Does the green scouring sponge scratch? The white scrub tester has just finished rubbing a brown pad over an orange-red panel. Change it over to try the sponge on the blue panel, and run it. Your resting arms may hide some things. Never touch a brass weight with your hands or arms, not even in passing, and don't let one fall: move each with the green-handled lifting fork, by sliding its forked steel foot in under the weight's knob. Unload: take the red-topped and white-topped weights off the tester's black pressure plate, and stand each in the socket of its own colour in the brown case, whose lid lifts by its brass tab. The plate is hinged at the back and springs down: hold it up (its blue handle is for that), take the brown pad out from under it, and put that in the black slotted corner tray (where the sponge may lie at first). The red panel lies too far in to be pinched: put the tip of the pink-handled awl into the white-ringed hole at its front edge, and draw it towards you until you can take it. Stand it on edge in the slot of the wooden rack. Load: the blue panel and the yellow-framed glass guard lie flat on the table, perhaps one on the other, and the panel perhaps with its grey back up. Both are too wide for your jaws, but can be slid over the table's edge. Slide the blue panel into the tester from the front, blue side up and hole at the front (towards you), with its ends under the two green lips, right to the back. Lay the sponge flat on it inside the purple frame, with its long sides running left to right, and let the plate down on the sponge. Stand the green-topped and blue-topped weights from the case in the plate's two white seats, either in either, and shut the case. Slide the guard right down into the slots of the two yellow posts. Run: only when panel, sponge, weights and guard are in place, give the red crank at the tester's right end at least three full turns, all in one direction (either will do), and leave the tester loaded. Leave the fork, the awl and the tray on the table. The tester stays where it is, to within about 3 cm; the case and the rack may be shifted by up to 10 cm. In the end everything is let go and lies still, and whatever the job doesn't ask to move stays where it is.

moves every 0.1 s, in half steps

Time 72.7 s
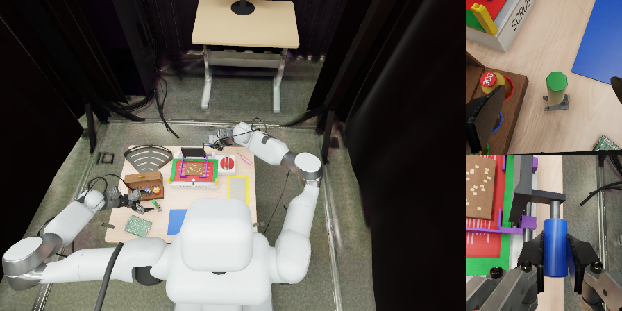C560 R472800437447578533500461592020e576716352 L402816360557577528543501410091e354704268

R507520562510502499490 L542474546500512511507
R507524560510502499490 L563482559500516511500
R508518543507502499490e482526504 L539486540500510508500
R508510520e496518499 L540484542501508507500
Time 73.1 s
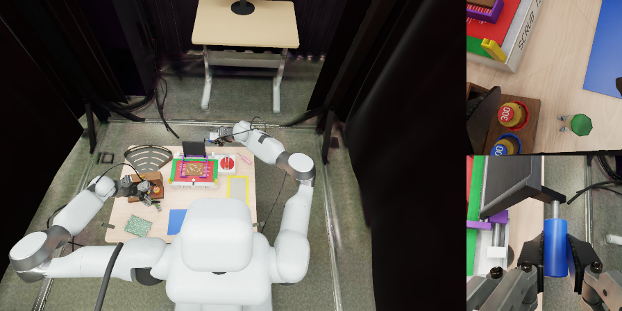C560 R473803446448576538500456590020e571720353 L410813368553582522535502407095e353710273

R506504506 L543490545497510511500
R503502503 L561484558498514513500
R503502503 L539486543500510508500
R504502501 L537486542500510508500e508548543
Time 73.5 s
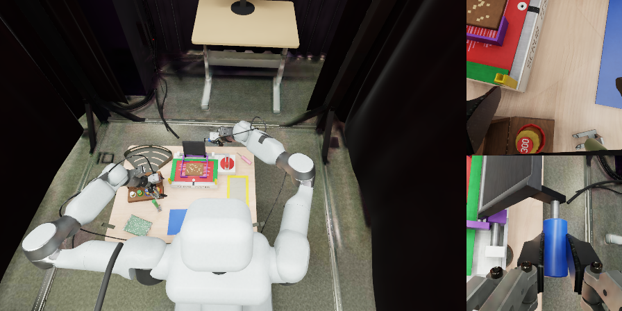C560 R473803446448576538501456590020e571720353 L418812376548586516528503404095e354718283

R504502501 L539492549498510513500e515558558
L561486558498512510500
L538490539498508507500
L537486544501508507500
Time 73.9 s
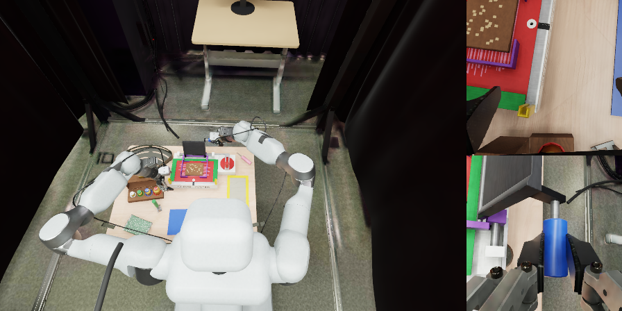C560 R473803446448576538501456590020e571721353 L426811385542590512520503402095e358727295

L539490549498510513500
L557488556498512513500
L536490540498508507500
L535492539497508508500
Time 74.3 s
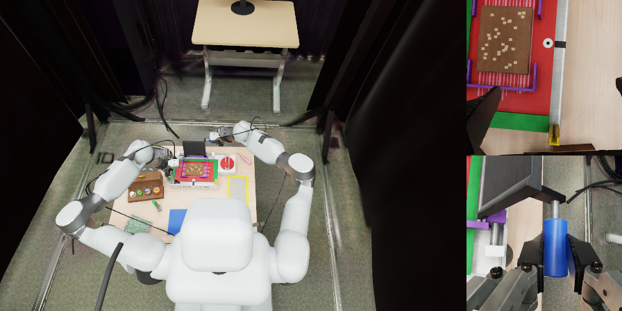C560 R473803446448576538501456590020e571721353 L434809393535593507513503401095e364732309

L537494547497510514500
L556490552498512513500
L535492539497508508500e533478563
L525494532498506507500e527470551
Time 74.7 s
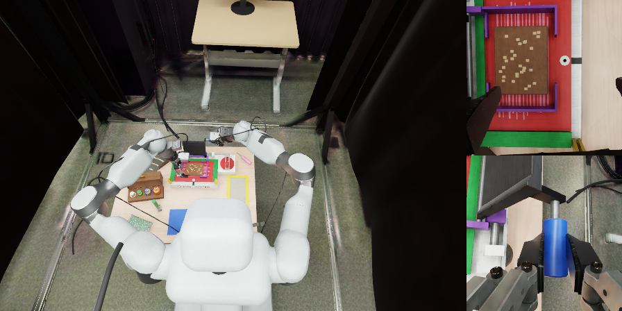C560 R473803446448576538501456590020e571721353 L443808401529596503505502400095e372732323

L516496531498504510500
L524496527498506507500
L519496523498504507500
L512498519500504506500e518472530
